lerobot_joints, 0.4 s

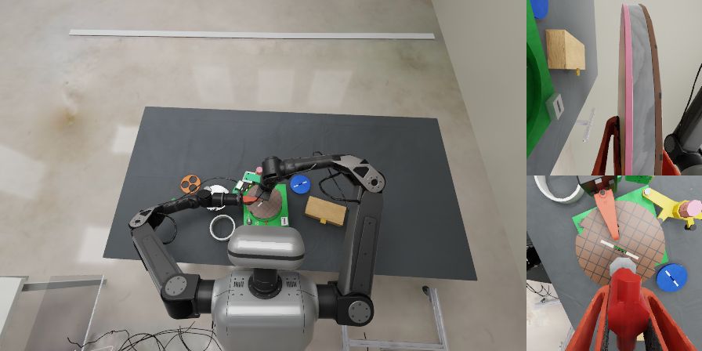R joints 62 170 -71 16 -82 27, 364 9 340, 7 12 -99, 95 -30 3, 22. L joints -8 136 -74 -89 30 34, 365 48 183, -1 -100 0, -1 0 100, 12. Camera 78 5 1225, 37 1 -93, 3 -100 0
{"right_j1.pos": 62.4, "right_j2.pos": 169.6, "right_j3.pos": -70.7, "right_j4.pos": 15.7, "right_j5.pos": -81.5, "right_j6.pos": 27.1, "right_grip.pos": 23, "left_j1.pos": -7.6, "left_j2.pos": 136.4, "left_j3.pos": -74.0, "left_j4.pos": -89.0, "left_j5.pos": 29.6, "left_j6.pos": 33.8, "left_grip.pos": 12}

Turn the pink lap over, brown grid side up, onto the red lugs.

{"right_j1.pos": 58.4, "right_j2.pos": 169.8, "right_j3.pos": -73.8, "right_j4.pos": 16.8, "right_j5.pos": -82.1, "right_j6.pos": 2.1, "right_grip.pos": 1, "left_j1.pos": -7.6, "left_j2.pos": 136.5, "left_j3.pos": -74.0, "left_j4.pos": -89.0, "left_j5.pos": 29.6, "left_j6.pos": 33.8, "left_grip.pos": 0}
